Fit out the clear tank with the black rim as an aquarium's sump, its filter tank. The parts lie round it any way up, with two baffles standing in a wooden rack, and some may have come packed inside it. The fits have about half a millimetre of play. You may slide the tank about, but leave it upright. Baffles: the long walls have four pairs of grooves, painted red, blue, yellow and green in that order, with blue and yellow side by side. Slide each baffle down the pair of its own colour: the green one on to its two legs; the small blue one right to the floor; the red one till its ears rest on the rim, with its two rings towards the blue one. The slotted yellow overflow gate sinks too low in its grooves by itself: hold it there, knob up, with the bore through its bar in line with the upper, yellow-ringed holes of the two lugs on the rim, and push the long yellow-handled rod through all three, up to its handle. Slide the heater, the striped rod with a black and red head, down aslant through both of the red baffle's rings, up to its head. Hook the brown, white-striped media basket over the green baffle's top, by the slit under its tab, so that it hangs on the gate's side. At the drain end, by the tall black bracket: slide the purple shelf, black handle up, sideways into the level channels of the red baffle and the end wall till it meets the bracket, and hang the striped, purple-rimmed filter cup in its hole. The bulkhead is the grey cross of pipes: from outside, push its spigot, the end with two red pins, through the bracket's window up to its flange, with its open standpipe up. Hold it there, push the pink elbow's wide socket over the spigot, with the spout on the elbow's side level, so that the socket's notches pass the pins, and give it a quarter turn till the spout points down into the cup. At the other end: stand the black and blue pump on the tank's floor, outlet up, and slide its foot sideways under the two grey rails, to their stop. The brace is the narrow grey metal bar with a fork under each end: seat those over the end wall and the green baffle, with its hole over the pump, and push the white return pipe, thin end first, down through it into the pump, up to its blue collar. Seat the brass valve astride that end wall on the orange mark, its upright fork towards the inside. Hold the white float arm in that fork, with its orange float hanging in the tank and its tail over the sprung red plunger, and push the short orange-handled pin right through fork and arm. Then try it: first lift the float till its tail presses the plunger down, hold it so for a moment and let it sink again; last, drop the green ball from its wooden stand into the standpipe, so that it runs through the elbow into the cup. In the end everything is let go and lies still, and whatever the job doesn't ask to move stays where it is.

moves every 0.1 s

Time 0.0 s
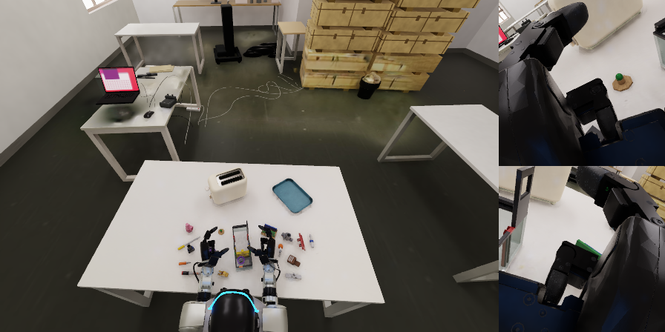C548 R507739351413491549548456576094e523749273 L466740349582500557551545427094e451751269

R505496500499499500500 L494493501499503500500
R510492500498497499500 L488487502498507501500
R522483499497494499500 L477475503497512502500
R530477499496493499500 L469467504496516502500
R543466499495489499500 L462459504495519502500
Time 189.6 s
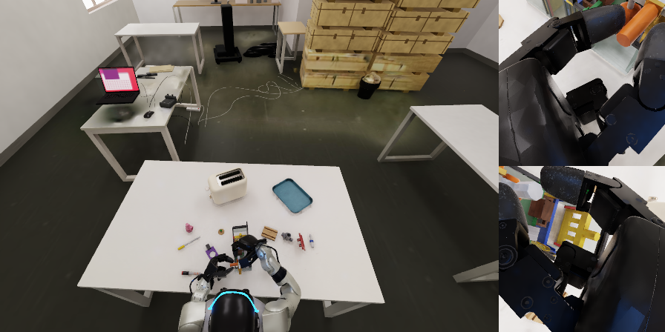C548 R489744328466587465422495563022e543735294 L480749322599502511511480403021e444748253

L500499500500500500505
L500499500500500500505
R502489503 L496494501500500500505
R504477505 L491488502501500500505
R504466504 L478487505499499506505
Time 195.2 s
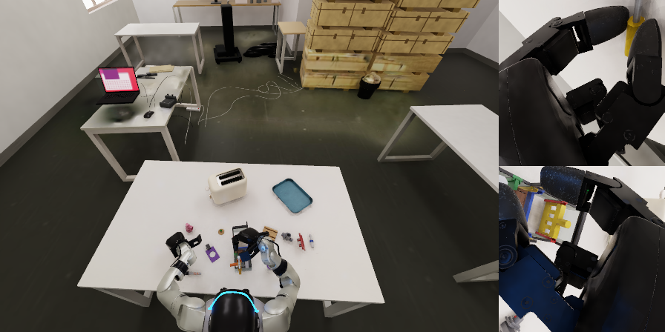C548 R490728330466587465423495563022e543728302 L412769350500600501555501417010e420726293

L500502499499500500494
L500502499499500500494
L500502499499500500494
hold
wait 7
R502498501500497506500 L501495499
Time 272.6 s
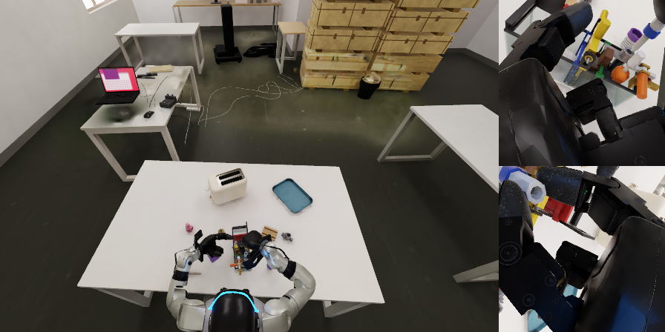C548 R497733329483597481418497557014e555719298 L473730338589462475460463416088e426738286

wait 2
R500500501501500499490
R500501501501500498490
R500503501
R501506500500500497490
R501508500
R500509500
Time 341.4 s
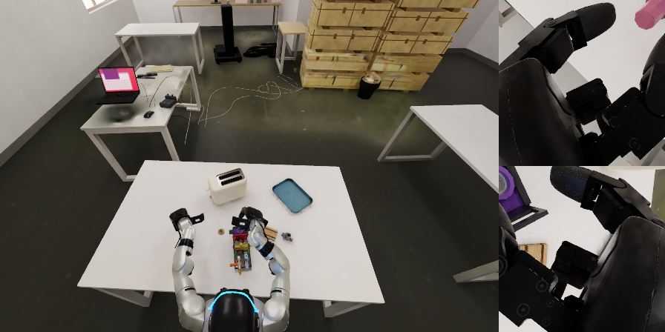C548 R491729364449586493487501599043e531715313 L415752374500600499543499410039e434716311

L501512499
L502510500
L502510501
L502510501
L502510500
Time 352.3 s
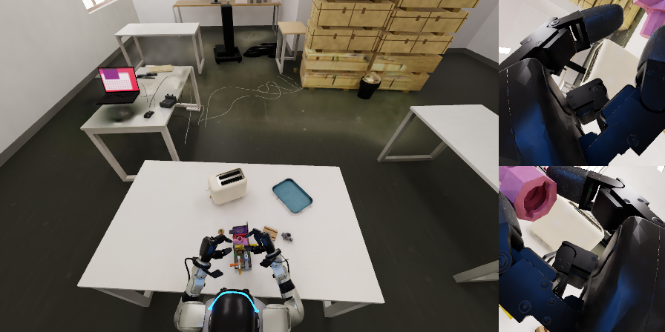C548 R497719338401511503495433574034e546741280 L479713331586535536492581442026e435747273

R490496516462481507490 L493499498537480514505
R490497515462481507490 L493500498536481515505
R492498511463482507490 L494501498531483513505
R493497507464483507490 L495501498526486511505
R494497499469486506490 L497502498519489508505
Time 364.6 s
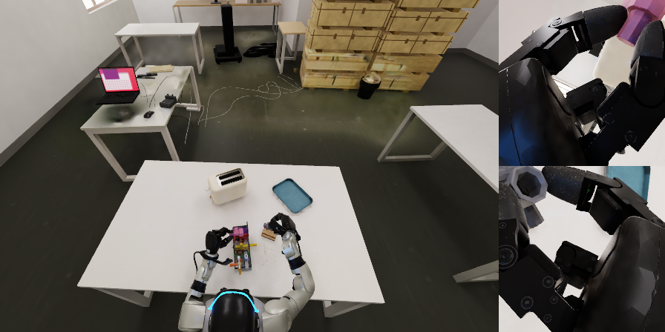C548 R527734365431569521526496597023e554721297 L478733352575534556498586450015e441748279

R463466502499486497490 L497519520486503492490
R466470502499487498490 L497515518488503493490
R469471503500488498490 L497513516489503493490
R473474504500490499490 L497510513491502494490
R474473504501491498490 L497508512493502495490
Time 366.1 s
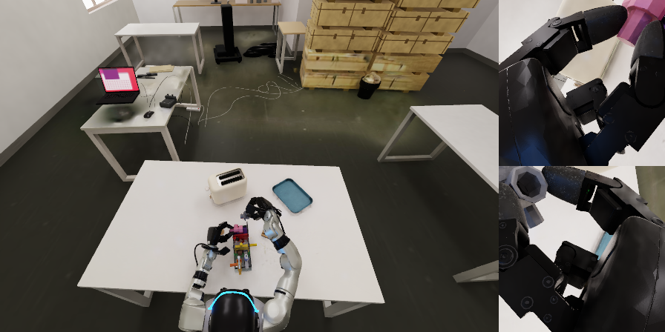C548 R500711368431572494490498599023e541703312 L477744361583538542505569428015e442746288

R500494502 L500494502
R500494502 L500493502
R500494502503501500490 L500495502
R500494502503501500490 L500496501
R500495502 L500498500
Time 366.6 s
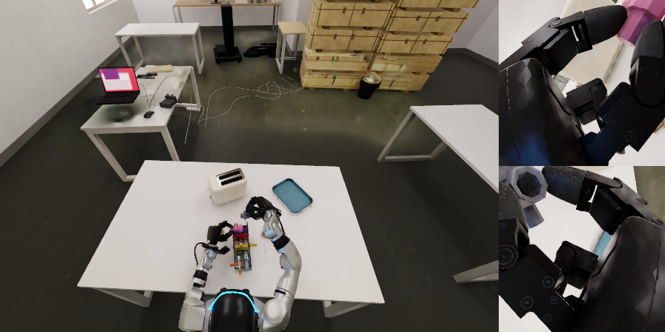C548 R500710368431572495490497599023e541702312 L477743362583537542505570429015e442745288

R500496501
R500497500
hold
hold
hold
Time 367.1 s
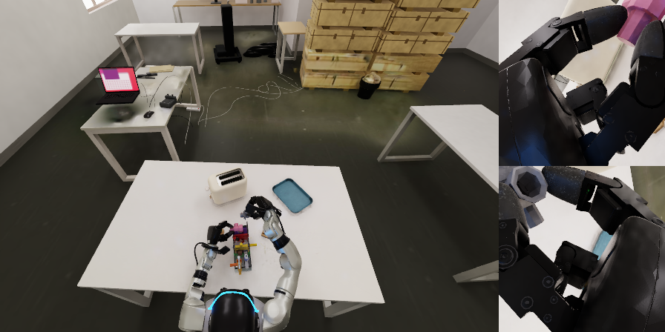C548 R500709368431572496490496599023e541702312 L477743362583536542505570429015e442745288

hold
R504504500
R508508500
R512514500
R514518499
R518522499
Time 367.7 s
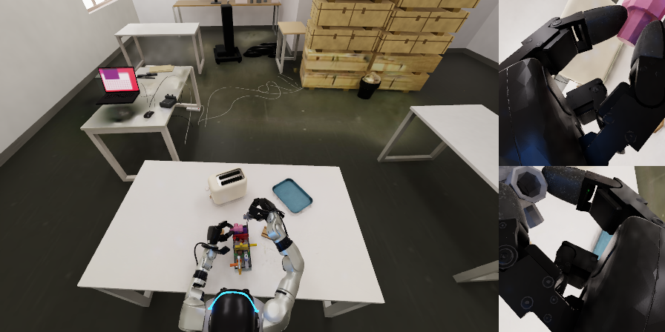C548 R504714368431572496491496599023e544706310 L477743362583536542505570429015e442746288

R521525498
R523526498
R521525498
R519527498
R519529498
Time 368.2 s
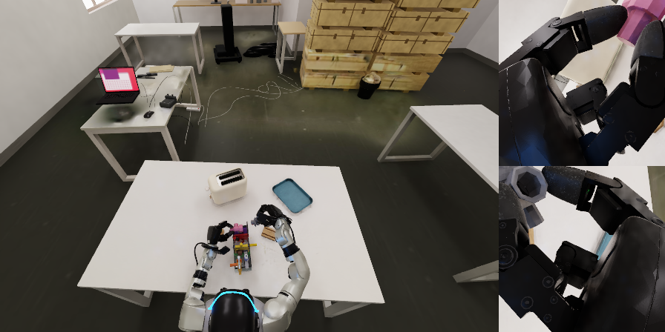C548 R513726367431572496490496599023e549713306 L477743362583536542506570429015e442746288

R508530499
R497529500
R487520499
R486515498
R491509498
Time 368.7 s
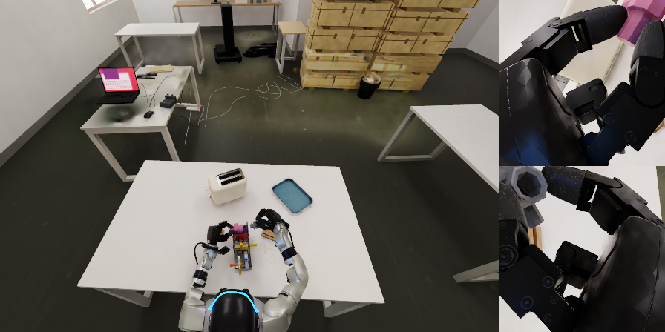C548 R511735367431572497490494599023e549718304 L477743362583536542506570429015e442746288

R495506498
R499504498
R499504498
R499504498
R499504498
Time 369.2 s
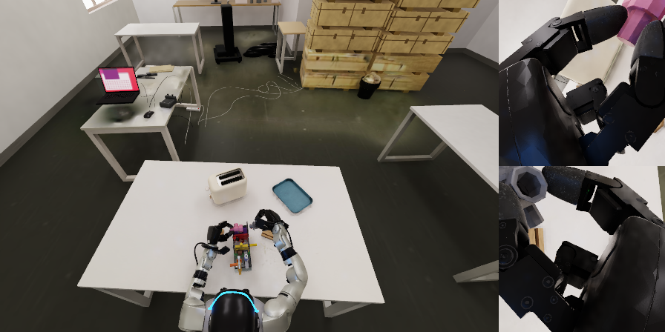C548 R511736366431572497491495599023e548718304 L477743362583536542506570429015e442746288

R499503498
R499502499
hold
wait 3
R496500499501500501490
R493500498
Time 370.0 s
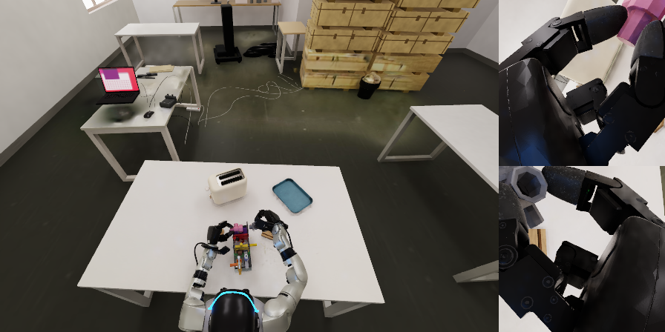C548 R510737366431572497490495599023e548719304 L477743362583536542505570429015e442746288

R490500498
R490498498
R491499499
R491499498
R490499499
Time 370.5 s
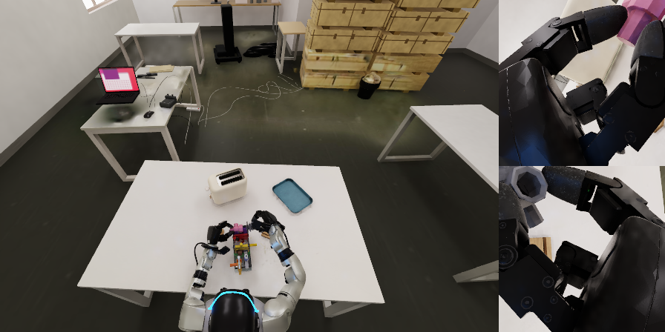C548 R506737365430571497490494599023e547720305 L477743362583536542505570429015e442746288

R491499499
R492499499
R495499499
R497499499
R497499499
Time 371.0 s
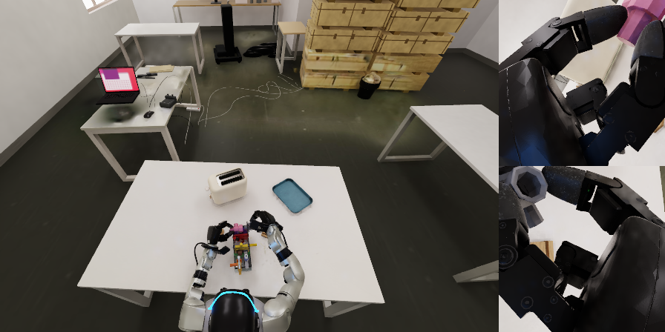C548 R504737365430572498491494599023e546720305 L477743362583536542505570429015e442746288

R497499499
R497499499
R497499499
R498499499
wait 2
L501500501501500501490
R500499501499499499490 L503500502501499502490
L503500502
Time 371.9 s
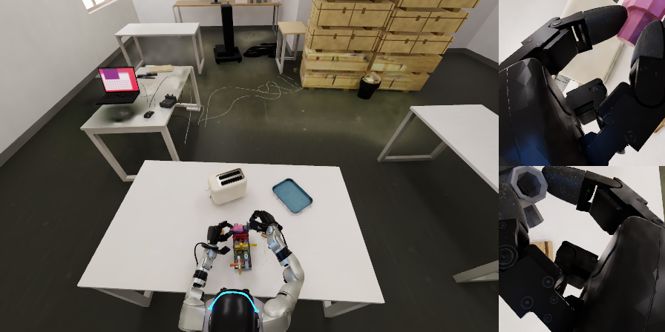C548 R504736365431572497490495599023e545720305 L477743362582537543505570429015e442745288

L503499501
L503498501
L502497500
L502498500
L502498500
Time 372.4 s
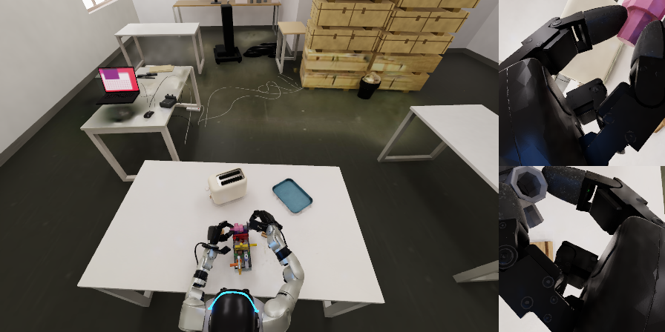C548 R504736365431572496490495599023e545719306 L478743362582538543505570429015e443746288

L502499500
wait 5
L500499500500500499490
hold
hold
hold
hold
L502499501
L505499501499500499490
L506500501
L506501501
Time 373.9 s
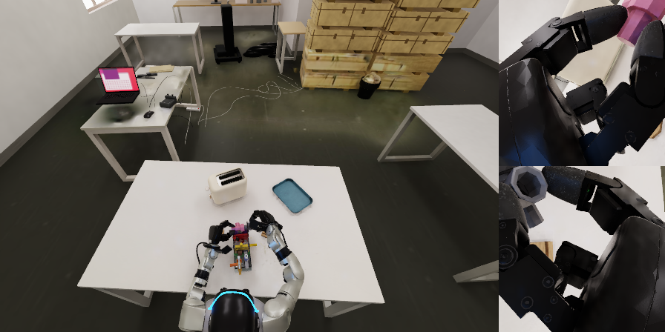C548 R504736365431573496490495599023e545719306 L479742362583536543506570429015e444746289

L507501501
L509501501
L510501501
R498500499 L510500501
L506500501
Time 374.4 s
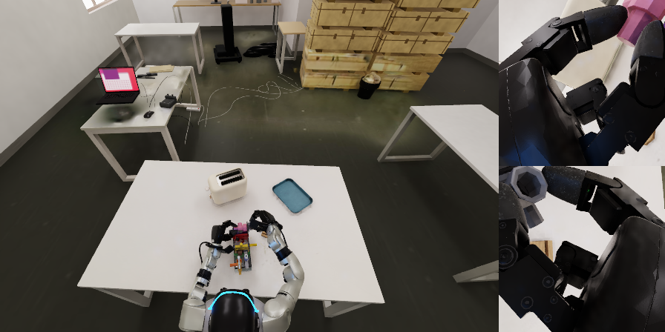C548 R504736365431573496490496599023e545719306 L482742363583537543506570428015e445746289

L503501501
hold
hold
hold
R499500499500500501490 L502500500493500498490
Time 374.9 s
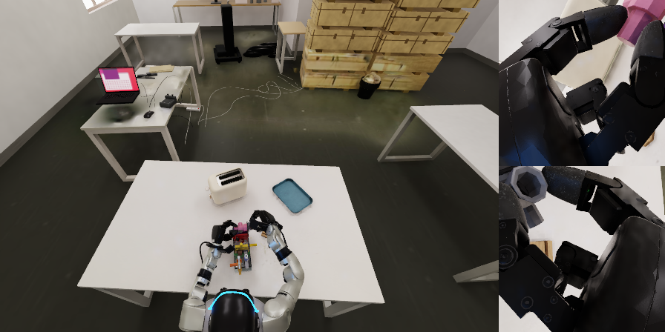C548 R504736366431573497490495599023e545719306 L483743363583536543506570428015e446746290

R498500499 L502500500485500496490
L502500500478501495490
L501500500476501495490
L501500499476501496490
L501500500476500496490
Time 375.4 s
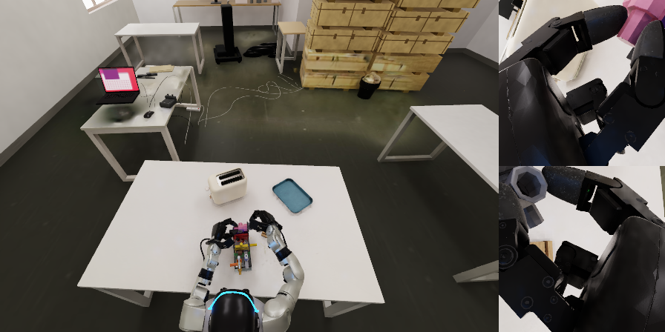C548 R504736366431572497491495599023e545720306 L483743363584545530509544410015e447746291

L501500500476500496490
L501501500476500496490
L501501499476500496490
L501501499476500496490
L501500499476500495490
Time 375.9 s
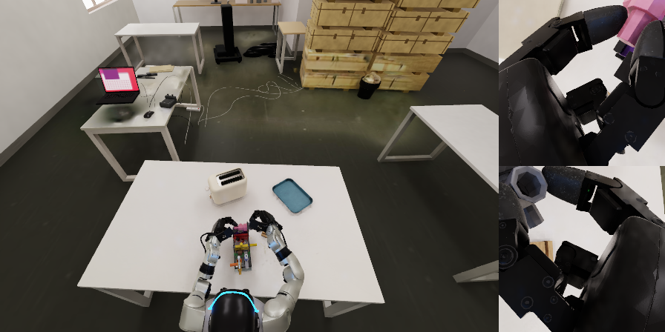C548 R504736366431572497491495599023e545720306 L483743364586549514510509401015e449742297

L501500499476501495490
L501501499476501496490
L501501499476501496490
L502501499476501496490
L501502499475501496490
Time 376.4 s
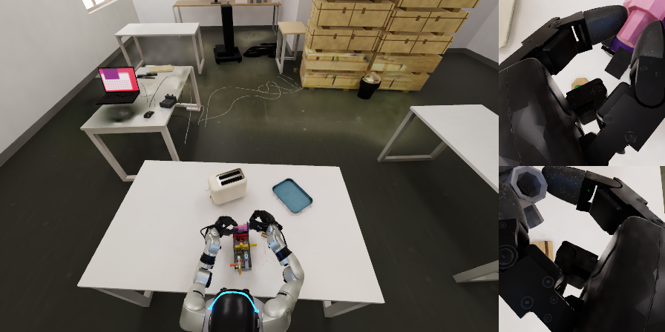C548 R504736366431572497491495599023e545720306 L483743364589546497510474404015e450734305

L502501499476501496490
L502501499476501496490
L501501499476501496490
L501502499476501496490
L502501498476501495490
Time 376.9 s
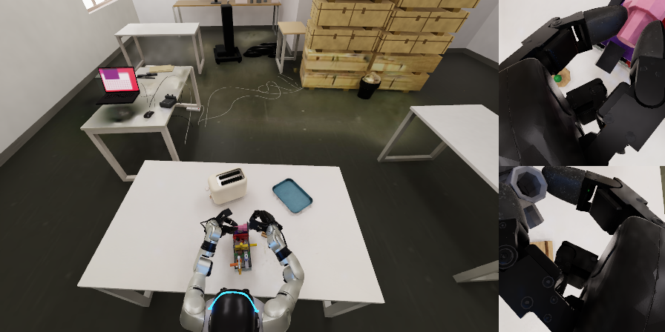C548 R504736366431572497491495599023e545720306 L483743365590539483509445417015e451725313

L502500499476501495490
L502501498484501497490
L502500498493502498490
L502500498
L502499499
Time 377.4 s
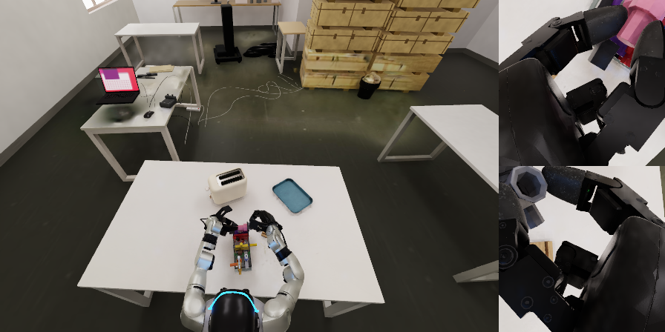C548 R504736366431572497491495599023e545720306 L483744364591533476507429430015e453716316

L502499499
L502499499
L502499499
L501499499
hold
hold
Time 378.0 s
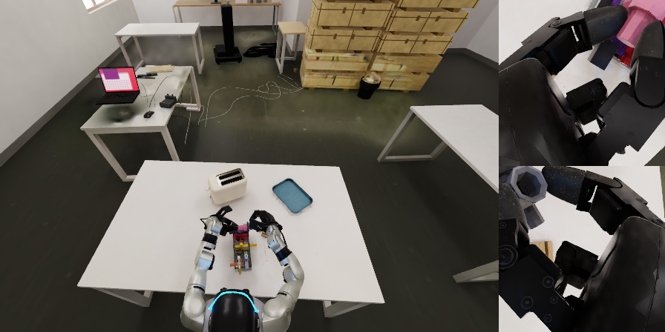C548 R504736366431572497491495599023e545720306 L483744364591533475507429430015e453716316

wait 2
R500501500500500500521 L501499500500500499521
R500501500501500500521 L501499500500500499521
R500500500501500500517 L501499500500500499517
R506502503500503499510 L499500501500499501511
R508502504500504499508 L499501501500499501509
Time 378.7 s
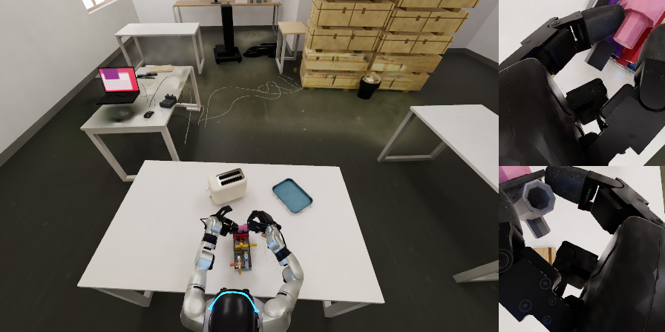C548 R502736365430571495488495599032e545720306 L483743364592531474505428431023e453716316

R507502503500503499506 L499501501500499501507
R505501502500502499505 L499502501500499501506
R504500502500502499505 L499501500500500501506
R503500501500501499505 L499501500500500501506
R501499501500500500505 L499500500500500500506
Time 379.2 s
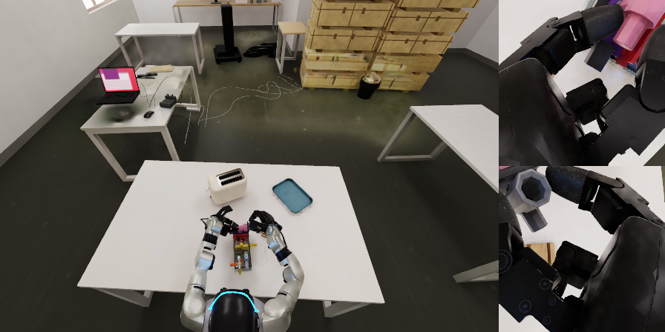C548 R503737365430572497490495599033e545720305 L484744364592531474505428431025e454716316

L498500501500500500505
L498500501500499500505
R498498500 L498500501500499500505
R499498500 L498500501500499500505
L499501500500500500505
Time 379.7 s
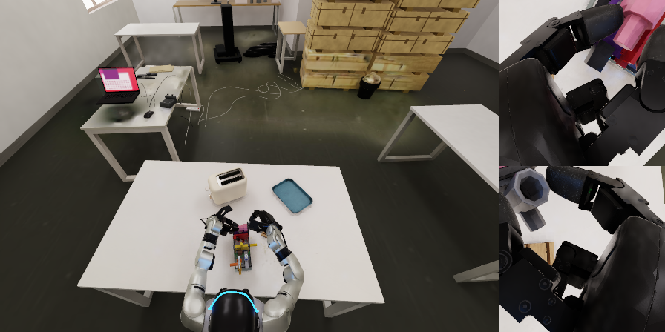C548 R504737365430572496490495599033e545720305 L484743364592531474505428431025e454715316

L499501500500500500505
L499500500500500500505
L499501500500500500505
R505494500 L497497502500500500505
R510487501 L496493504500500500505
R512483497499500503505 L494489505500500500505
R511483492498500507505 L494487506500500500505
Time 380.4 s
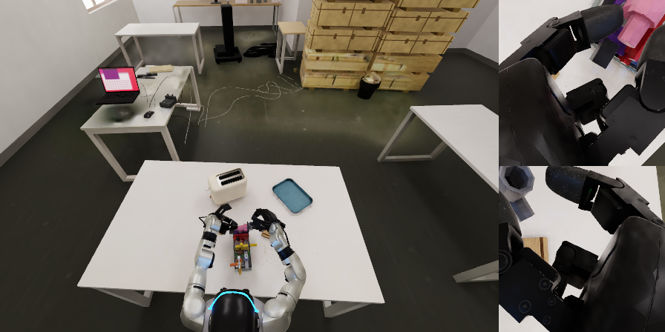C548 R507732365429571496490495599034e547718305 L482741366592531475505429430025e453712317

R507486485497499511507 L495485506504504500500
R502491480496499514507 L498484506507508500500
R500494477496499515506 L501486502511511501500
R500494478497499515505 L503488498512513502500
R501494480497499514505 L503490494513512502500
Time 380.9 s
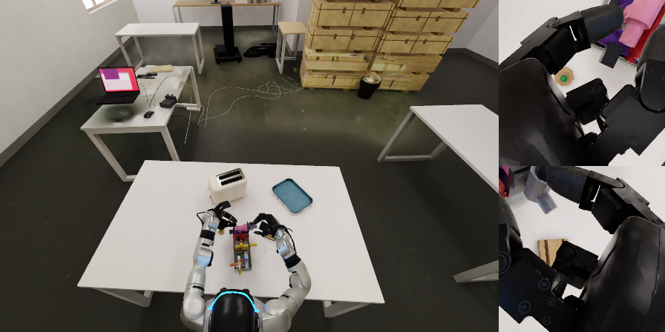C548 R508729357417555493490498600036e552722299 L482735367588534468496438422025e452711317

R501496481497499513505 L504492491512511502500
R501498484497500511514 L504494488511510502500
R501500487498500508514 L504495487510509502500
R501502485497500510516 L504496484511509501496
R501505480496499513512 L504496482511510501500
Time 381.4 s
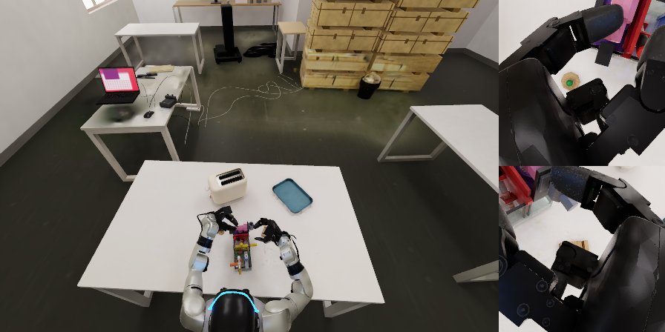C548 R509730350409541491491501600045e554727292 L483734361582541461485450415025e446719314

R501507473495499518510 L505496478513511501500
R500507468495498522508 L505497474514512501500
R501508465495498524508 L505498468517515501500
R501506465496499525508 L505497464519517502500
R500508465495499525519 L505498461521518502500
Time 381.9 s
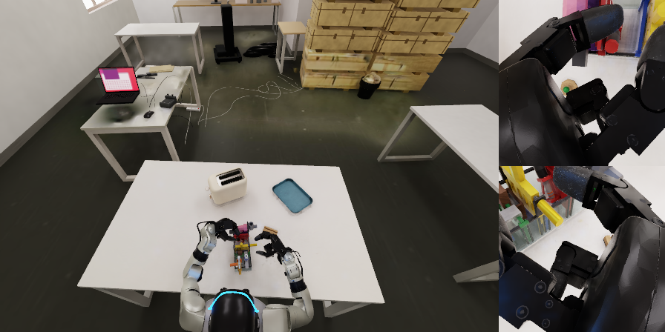C548 R510735337401509490490507599051e553737277 L484734347572552454466469411025e440729307

R500508465495498524518 L506499460522519501500
R500507466496498523526 L507501463522519501500
R500507467496498522521 L506503467522518501500
R499506471496498520524 L505506475518514501500
R499506474497498518519 L504506481515512500500
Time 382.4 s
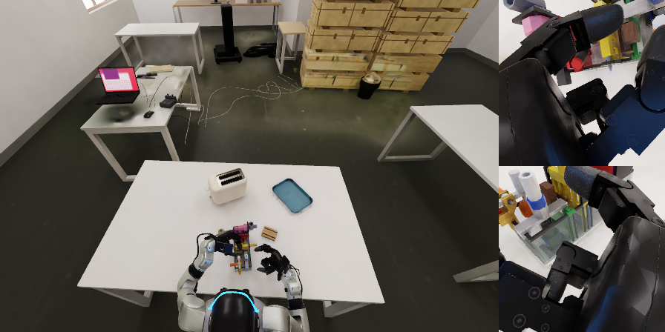C548 R510739324403477489487509599076e548742262 L487737332559566453443492418025e435737298

R500506479497498514518 L502506487512508500500
R500506482496499511514 L501506490509506500500
R498503488497499507510 L500503495506503500500
R497502492498499505508
R497501494498499503506 L498501501
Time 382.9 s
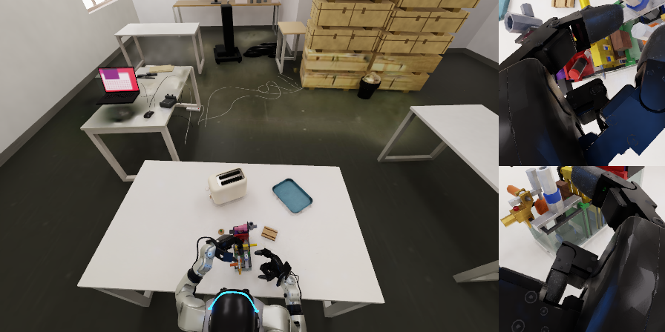C548 R511740320406468489486508599087e546742257 L488738328555571455436500423025e434739294

R497502495497499503505 L498501502
R497502495497499503505 L498501502
R497502495497499503500 L498500502
R497501495498498502500
R498500497
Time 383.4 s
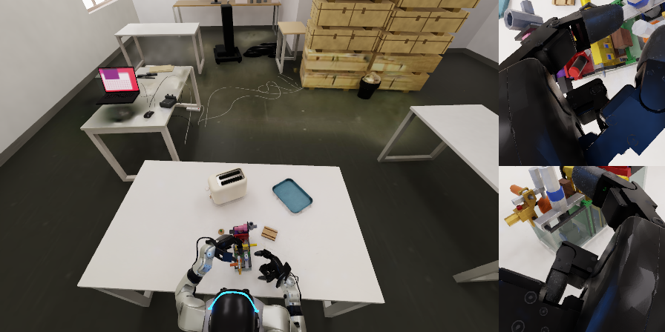C548 R510741319407466490485510598088e546742256 L487738328555571456437501422025e434739294

R498500498
hold
hold
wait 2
L501505500498500500500
L502509500496500500500
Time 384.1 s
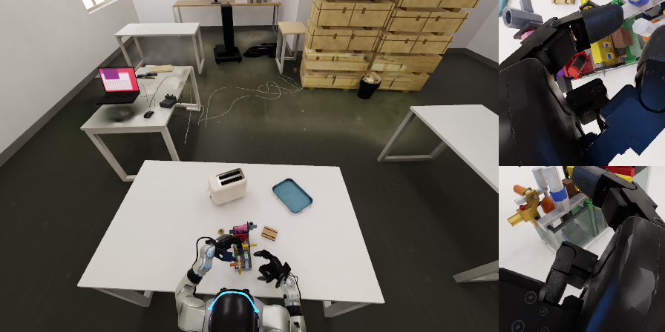C548 R510741319407465489484510598088e545742256 L487739328556570456438500422025e434739293

L502511499496500500500
L502509499497500500500
L502508498
L503508498
L503509498
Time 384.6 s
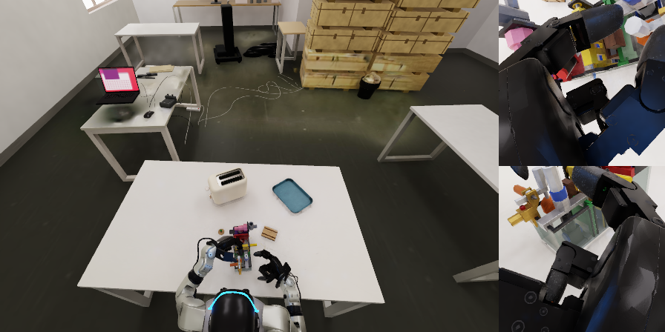C548 R510741319407465489484510598088e545742256 L488743328556569454438497421025e434740292

L503507498499501501500
L502504498
L501502498
L501502498499501500476
L501502498499501500476
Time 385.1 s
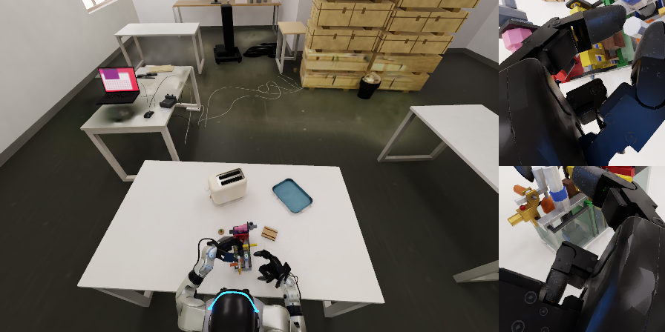C548 R510741319407465489484510598088e545742256 L488744328556569454439498421014e434741291

L501502498499501500485
L501501498499501500494
L501501498499501500494
L501501498499501500494
L501501498
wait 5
L500499498507500501494
L500497497514500502494
L501496496520501503494
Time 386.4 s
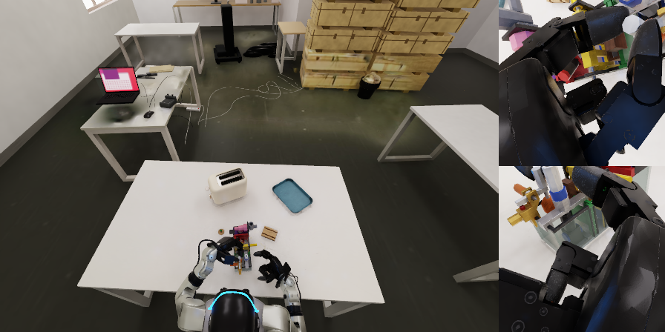C548 R510741319407465489484510598088e545742256 L489744328556573461438504421010e434741290

L500496496521500503494
L500496497522500503494
L500496496522500503494
L500498497515500503494
L500499498508500502494
